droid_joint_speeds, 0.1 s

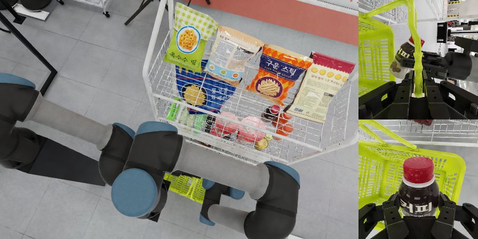R joints -267 14 98 -183 -80 -95, 187 -515 331, 15 34 -93, 14 -94 -32, 58. L joints -267 43 32 -234 -90 -90, 173 -421 395, 5 -93 -36, 1 -36 93, 12. Camera 24 -364 1710, 31 11 -94, 32 -95 0

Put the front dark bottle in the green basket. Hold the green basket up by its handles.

[0.06, 0.48, -0.47, 0.04, -0.05, 0.02, 0.78, 0.00, 0.00, 0.00, 0.00, 0.00, 0.00, 1.00]
